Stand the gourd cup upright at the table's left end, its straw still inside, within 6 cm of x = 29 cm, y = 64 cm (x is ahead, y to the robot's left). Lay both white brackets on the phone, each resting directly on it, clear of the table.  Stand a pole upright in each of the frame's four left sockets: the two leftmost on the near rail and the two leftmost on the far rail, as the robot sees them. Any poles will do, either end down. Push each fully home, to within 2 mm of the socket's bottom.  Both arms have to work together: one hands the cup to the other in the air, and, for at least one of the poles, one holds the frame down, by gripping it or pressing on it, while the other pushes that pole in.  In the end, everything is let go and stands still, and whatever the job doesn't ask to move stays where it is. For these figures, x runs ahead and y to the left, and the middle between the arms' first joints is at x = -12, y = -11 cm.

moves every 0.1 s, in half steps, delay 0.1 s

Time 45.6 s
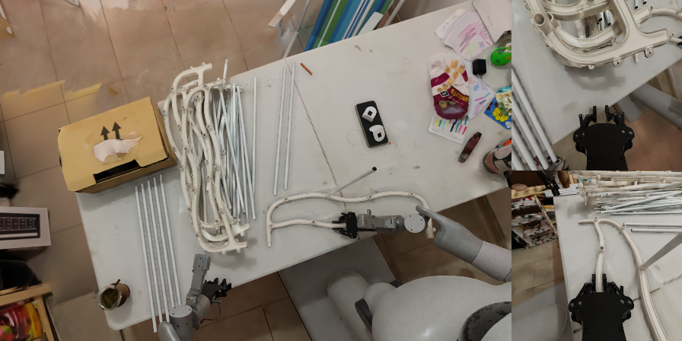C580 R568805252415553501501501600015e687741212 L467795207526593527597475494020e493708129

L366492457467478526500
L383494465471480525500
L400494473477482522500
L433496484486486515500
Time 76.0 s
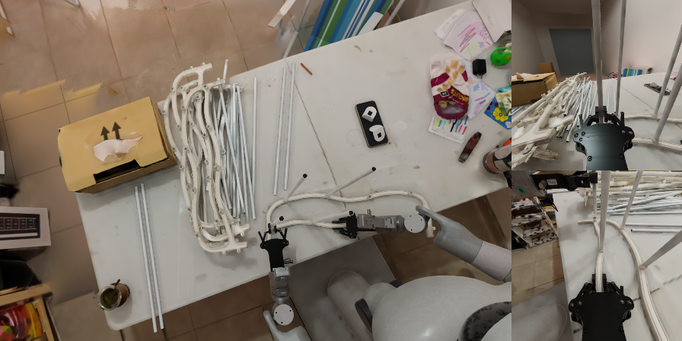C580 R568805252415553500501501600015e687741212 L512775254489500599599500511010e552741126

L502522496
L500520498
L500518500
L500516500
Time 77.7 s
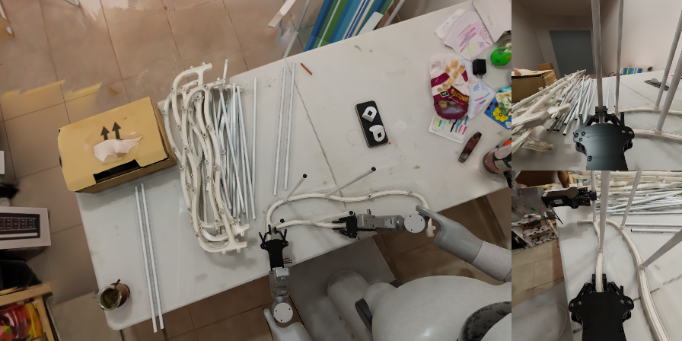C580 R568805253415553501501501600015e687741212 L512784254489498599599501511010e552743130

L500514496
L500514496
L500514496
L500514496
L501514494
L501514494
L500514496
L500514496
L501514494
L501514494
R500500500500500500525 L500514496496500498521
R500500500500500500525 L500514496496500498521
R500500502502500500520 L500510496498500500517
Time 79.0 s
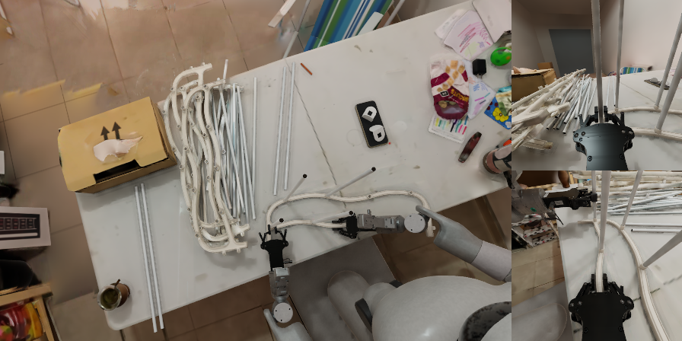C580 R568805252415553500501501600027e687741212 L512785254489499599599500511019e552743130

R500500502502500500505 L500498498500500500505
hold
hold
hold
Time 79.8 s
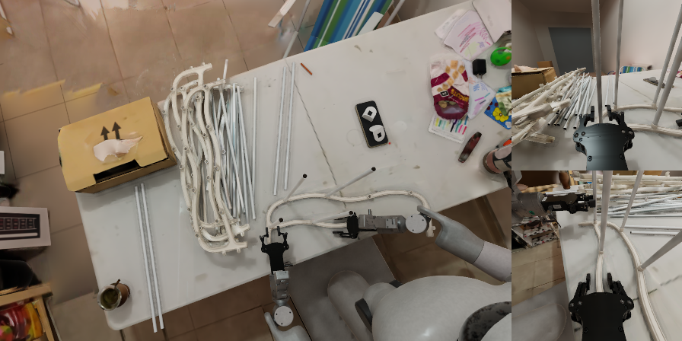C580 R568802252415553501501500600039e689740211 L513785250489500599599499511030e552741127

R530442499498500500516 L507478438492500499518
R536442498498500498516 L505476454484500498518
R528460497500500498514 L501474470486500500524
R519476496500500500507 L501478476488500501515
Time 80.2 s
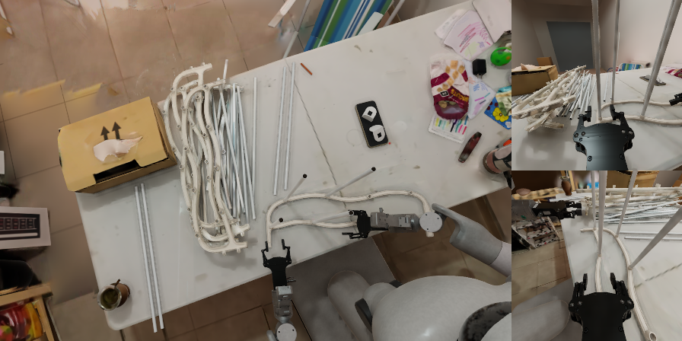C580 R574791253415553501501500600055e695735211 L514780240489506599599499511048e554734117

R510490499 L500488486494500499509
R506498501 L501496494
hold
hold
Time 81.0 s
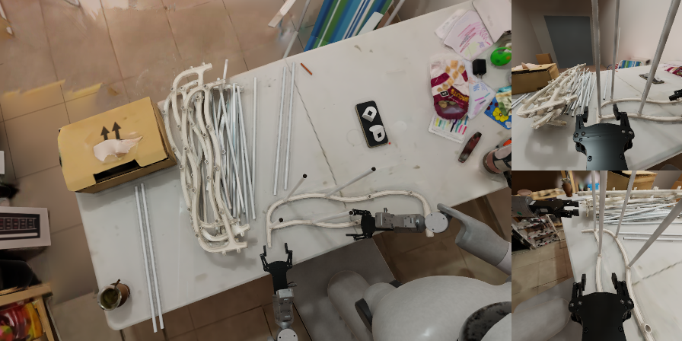C580 R575789252415553501501500600060e698733210 L514778237489510599599499511060e555730114

hold
hold
hold
hold
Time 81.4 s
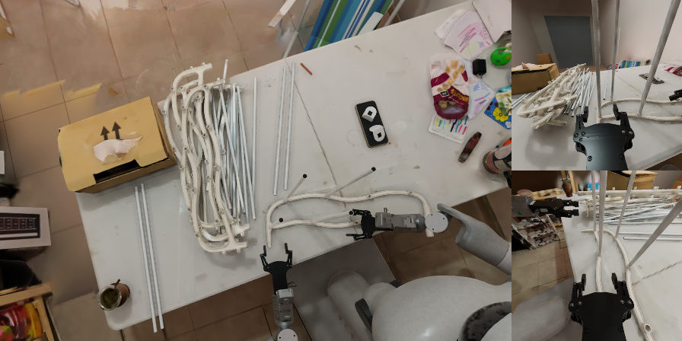C580 R576789252415553501501500600060e698733210 L514778237489510599599499511060e555730114

hold
hold
hold
hold
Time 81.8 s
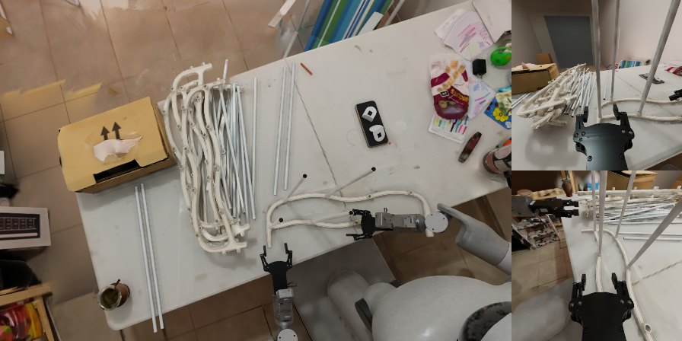C580 R576789252415553501501500600060e698733210 L514778237489510599599499511060e555730114

done
